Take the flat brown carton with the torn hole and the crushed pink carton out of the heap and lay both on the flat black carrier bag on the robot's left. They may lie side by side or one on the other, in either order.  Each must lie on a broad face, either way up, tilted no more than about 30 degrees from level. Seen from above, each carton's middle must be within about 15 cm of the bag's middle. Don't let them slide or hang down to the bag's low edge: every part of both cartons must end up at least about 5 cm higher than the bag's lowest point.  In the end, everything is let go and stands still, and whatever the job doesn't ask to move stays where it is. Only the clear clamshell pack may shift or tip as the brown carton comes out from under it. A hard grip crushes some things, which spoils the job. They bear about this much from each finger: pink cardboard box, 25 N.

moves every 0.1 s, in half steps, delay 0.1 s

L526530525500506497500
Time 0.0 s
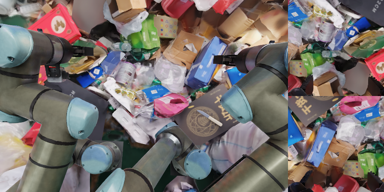C573 R582636327504588548400501507088 L443633335503586550400501503088

L551560548498514494500
L571584568496518493500
L570584567495518491500
L570584567496516493500
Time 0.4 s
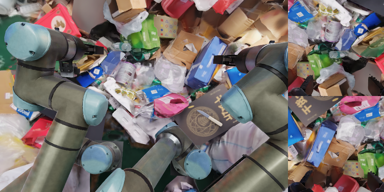C573 R582636327504588548400501507088 L452643344510587549401505511088

L570584567496518493500
L570584567496518493500
L570584567498518491500
L570584567498518491500
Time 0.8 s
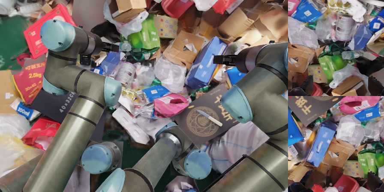C573 R582636327504588548400501507088 L465659356519587546403510522088

L570584567496518493500
L571584565495518491500
L570582567496518493500
L570580567498518491500
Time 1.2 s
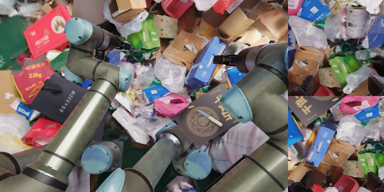C573 R582636327504588548400501507088 L478674368529587541407516533088

L570580567498518491500
L571582565498518491500
L571582568496518493500
L571582568496518493500
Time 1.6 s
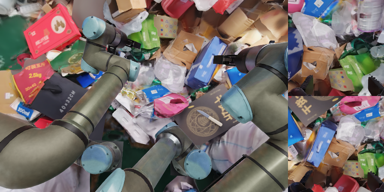C573 R582636327504588548400501507088 L490689380538585536412521543088

L571582568496518493500
L570582567498518491500
L570582567498518491500
L570582567497518490500
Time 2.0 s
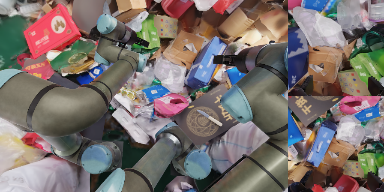C573 R582636327504588548400501507088 L503704393546584529419526552088

L570582567496518493500
L571584565496518493500
L571584565496516493500
L571584565498516491500
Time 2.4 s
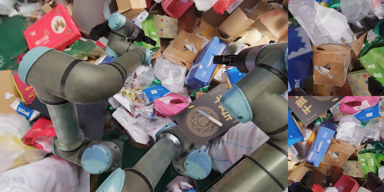C573 R582636327504588548400501507088 L516719405553582522427531560088

L570582567498518491500
L566580562498518491500
L563578559496516493500
L558576553498514494500
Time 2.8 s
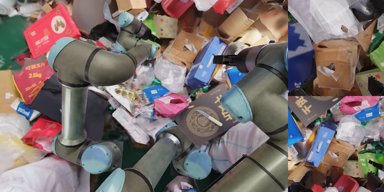C573 R582636327504588548400501507088 L528734417560579515435536567088

L557574552498512494500
L555576550498512494500
L557578552496512495500
L558588553497512497500
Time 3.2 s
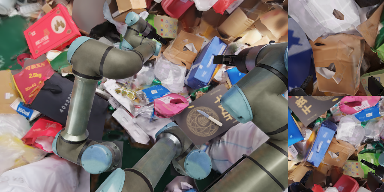C573 R582636327504588548400501507088 L538747427563577509442539572088

L557594554497510497500
L550594547499506496500
L541586539
L536582530
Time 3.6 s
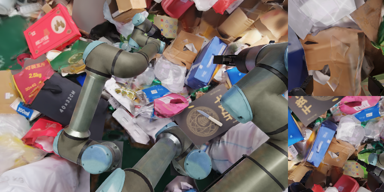C573 R582636327504588548400501507088 L548763437566575505447541574088

L534580531
L531564521
L526548512
L514524501
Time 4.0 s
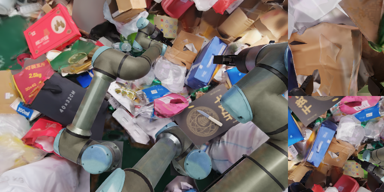C573 R582636327504588548400501507088 L554776442566575505448541574088

L506512500
hold
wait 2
L512512498498496501500
L523524496497492503500
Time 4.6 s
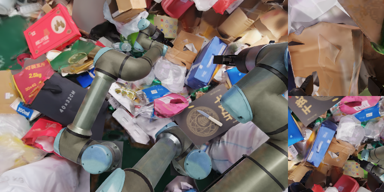C573 R582636327504588548400501507088 L555778442566575505447542574088

L533538498497494503500
L535542501
L531540503
L530536501
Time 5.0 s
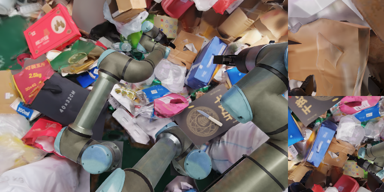C573 R582636327504588548400501507088 L561784442565576505445542572088

L524530501
L523526499
L519520497
L516516497
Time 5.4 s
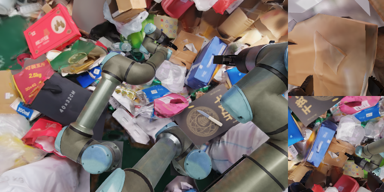C573 R582636327504588548400501507088 L565789442565576505445542572088

L513512497
L510508497
L507506496
L505504496
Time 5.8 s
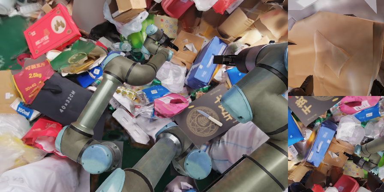C573 R582636327504588548400501507088 L568791441565576505445542572088

L503502497
hold
hold
hold
L502500499500500500460
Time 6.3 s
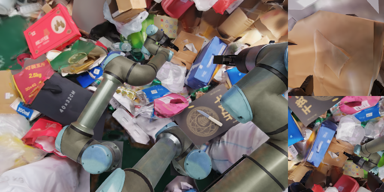C573 R582636327504588548400501507088 L568791441565576505445542572088

L502500499500500500460
L502500499500500500460
L502498499499500498460
L502498499499500498460
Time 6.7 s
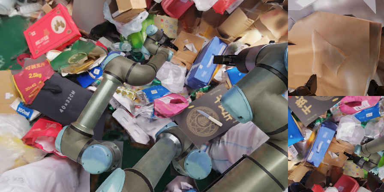C573 R582636327504588548400501507088 L567791442564576506444542572078

L502498499499500498460
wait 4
L502494496
L502488496
L502474496
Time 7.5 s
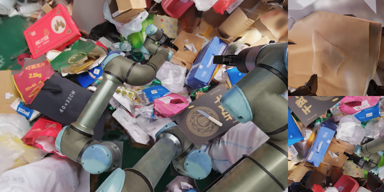C573 R582636327504588548400501507088 L567790442565576506444542572076

L503462497
L503456497500502500460
L505458496500502500460
L503458495500502500460
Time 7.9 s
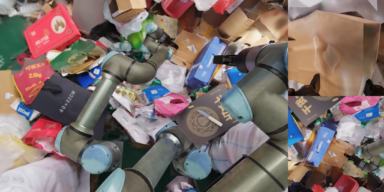C573 R582636327504588548400501507088 L567784441565576506444542572067

L503458495500500500460
L503454497500500500460
L502452499500500500460
L497446500500500500460
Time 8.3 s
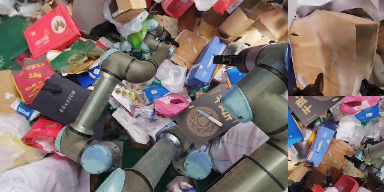C573 R582636327504588548400501507088 L567777441565576505444542572057

L496440501500500500460
L494436502500500500460
L491436502502500499460
L490438503502500499460
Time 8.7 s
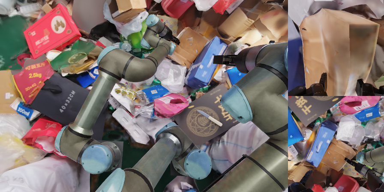C573 R582636327504588548400501507088 L567767440565576505445542572045

L491438502502500499460
L490434503500500500460
L487432503500500500460
L481418503500500500462
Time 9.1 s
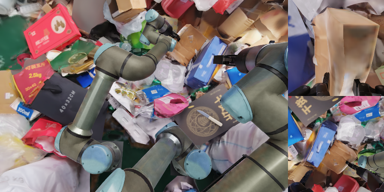C573 R582636327504588548400501507088 L566757440565576505445542572037

L477408501500500500464
L467396499500500500466
L465396499500500500468
L457392492502498499470
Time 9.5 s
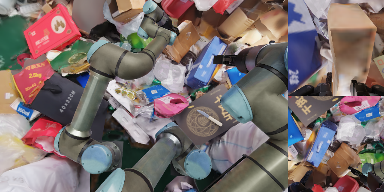C573 R582636327504588548400501507088 L562741440564576505445542572029

L451390489502498499471
L442388484502500499472
L438386482500500500473
L435386479
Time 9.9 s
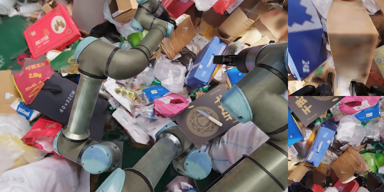C573 R582636327504588548400501507088 L553721437565576505445542572027

L435386479
L457426487
L481466496
hold
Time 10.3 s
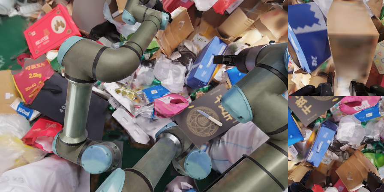C573 R582636327504588548400501507088 L543705434564576506444542572027

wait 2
L463496484496500498490
L426496468492498496490
L400494456489496496490
L403492457489496496490
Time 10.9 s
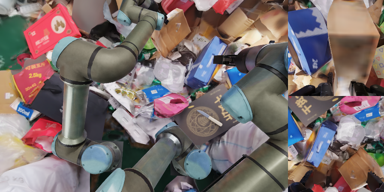C573 R582636327504588548400501507088 L535705431565576503444545570027

L403494457487496498490
L401494458487496498490
L401494458487496498490
L403492457489496496490
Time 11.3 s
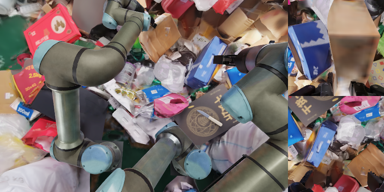C573 R582636327504588548400501507088 L517704423567575499443551565027

L402494455489496496490
L402494455489496496490
L402494455487496498490
L403494457487496498490
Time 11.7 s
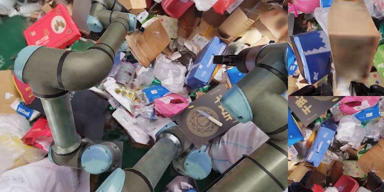C573 R582636327504588548400501507088 L499703415568573495443557559027

L403494457489496496490
L403494457489496496490
L402494455489496496490
L402494455487498498490
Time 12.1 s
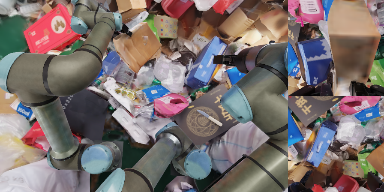C573 R582636327504588548400501507088 L481703407570571491443563553027

L403496457487498498490
L403494457487496498490
L401494458490496498490
L401492458490496498490
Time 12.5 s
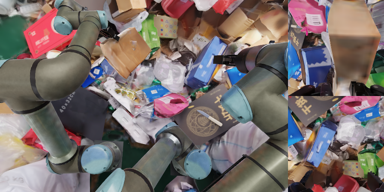C573 R582636327504588548400501507088 L463702398571569487443568546027

L401496458489496496490
L401494458489496496490
L400496456489496496490
L402498455487496498490
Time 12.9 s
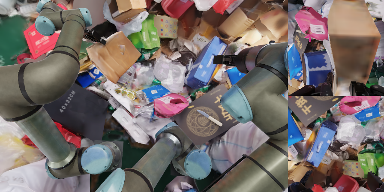C573 R582636327504588548400501507088 L445701390573566484444572540027

L403498457487496498490
L404498458489496499490
L407500458490498498490
L410500458490498498490
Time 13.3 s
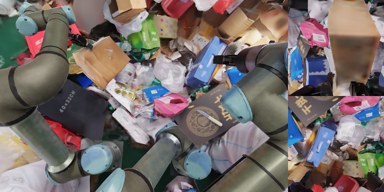C573 R582636327504588548400501507088 L428701382574564481444576533027

L414502457490498498490
L418504459490496498490
L421506459490496498490
L422506461490496498490
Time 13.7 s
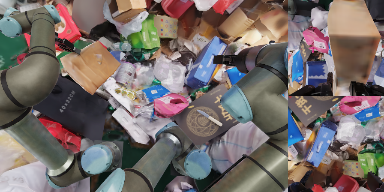C573 R582636327504588548400501507088 L412701375576561478444578528027

L427506460492498499490
L430508460493498498490
L426512456493498498490
L419514451490498498490
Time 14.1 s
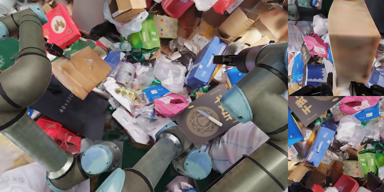C573 R582636327504588548400501507088 L399702368577559476445580523027

L410522440490498498490
L403528432490498498490
L411536429493498498490
L422538430
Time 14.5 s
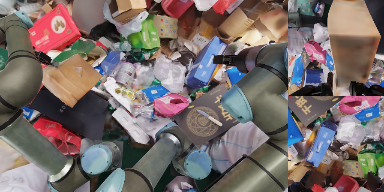C573 R582636327504588548400501507088 L383706357578557474446582517027

L440544433
L447550432
L453552435
L452552434
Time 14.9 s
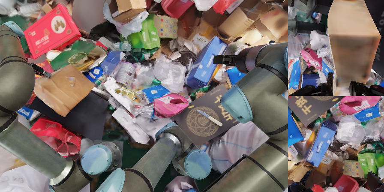C573 R582636327504588548400501507088 L371714345578557474446582516027

L453550435
L453552432
L467556452
L480564470
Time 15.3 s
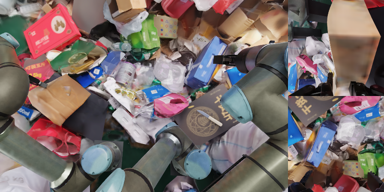C573 R582636327504588548400501507088 L363723333578557474446582516027

L494558490
L498550494
L500536497
L500530497
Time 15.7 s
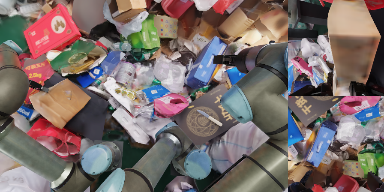C573 R582636327504588548400501507088 L361733331578557474446582516027

L499520498
L499516498
L499510498
L499506498
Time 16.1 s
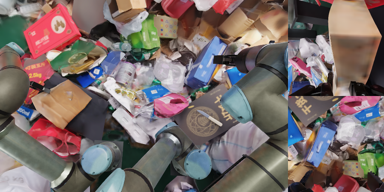C573 R582636327504588548400501507088 L361736331578556474446583516027

hold
hold
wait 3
L502506499501498507540
L502510499500498513540
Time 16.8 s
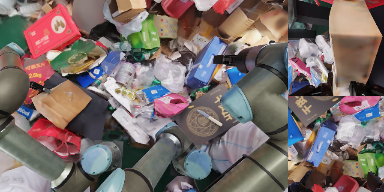C573 R582636327504588548400501507088 L361737330578557474446582516027

L502508499503498516540
L501500502504500515540
L500496503504502515540
L500496503503502513527
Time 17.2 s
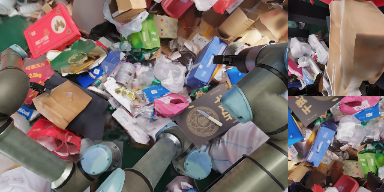C573 R582636327504588548400501507088 L361739330573564476438577517067

L495494504502500509515
L493494504
L482488507
L475482508
